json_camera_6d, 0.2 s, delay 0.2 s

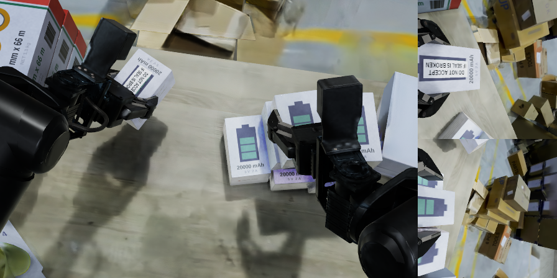R 147 -40 746, -10 -54 84, 99 -12 4, 84. L -129 -83 831, 36 -21 91, 80 56 -19, 73. Camera 899, 0 -30 -95
{"right": {"position": [0.147, -0.040, 0.746], "rotation": [-0.079, -0.835, -0.545, 0.991, -0.123, 0.045], "gripper": 0.084}, "left": {"position": [-0.129, -0.083, 0.831], "rotation": [0.473, -0.800, -0.368, 0.805, 0.563, -0.189], "gripper": 0.073}}

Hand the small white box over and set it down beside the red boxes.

{"right": {"position": [0.147, -0.041, 0.747], "rotation": [-0.076, -0.835, -0.545, 0.992, -0.118, 0.042], "gripper": 0.084}, "left": {"position": [-0.183, -0.111, 0.906], "rotation": [0.189, -0.938, -0.291, 0.974, 0.216, -0.063], "gripper": 0.056}}
